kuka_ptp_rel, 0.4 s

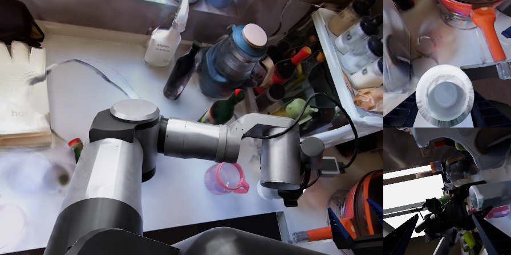R joints 50 -45 -28 -117 -159 59 -101, 236 -302 257, 78 62 -7, -15 9 -98, 96. L joints -60 15 -55 -104 48 66 81, 289 -221 146, 11 -71 -70, -98 -20 5, 74. Camera 63 243 709, 44 -25 -86, 19 -91 36

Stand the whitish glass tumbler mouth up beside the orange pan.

R: PTP_REL {A1 -0.18, A2 0.61, A3 -0.41, A4 -0.11, A5 0.68, A6 0.31, A7 0.66}
R: GRIP(96.4)
L: PTP_REL {A1 -0.98, A2 -0.37, A3 -0.90, A4 0.53, A5 -0.41, A6 0.11, A7 0.48}
L: GRIP(33.1)
